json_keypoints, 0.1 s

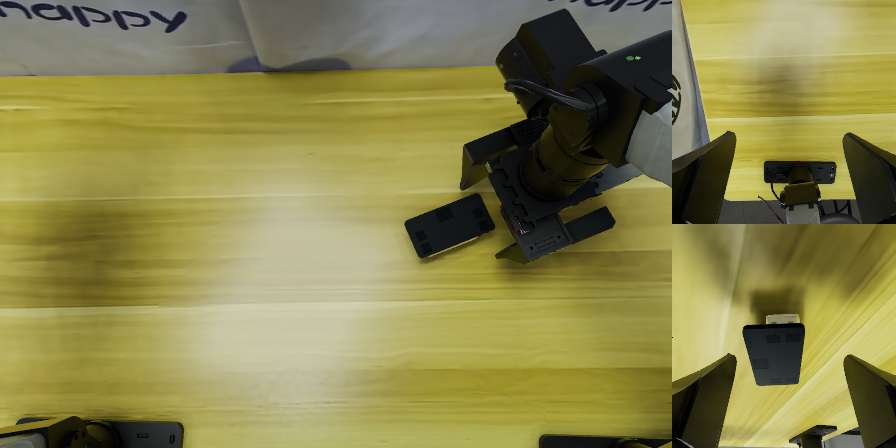R 281 -147 67, -5 -2 -100, -92 -39 5, 87. L 275 349 306, 48 0 -88, 0 -100 0, 87. Camera 138 16 605, 23 3 -97, 3 -100 -2
{"right": {"points": [287.0, -143.9, 186.6, 330.6, -125.7, 64.0, 232.3, -167.8, 69.5]}, "left": {"points": [217.7, 348.9, 411.8, 275.2, 295.7, 306.3, 274.7, 402.7, 306.4]}}

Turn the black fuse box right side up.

{"right": {"points": [291.2, -141.4, 174.1, 340.1, -121.3, 53.8, 241.4, -162.7, 54.4]}}
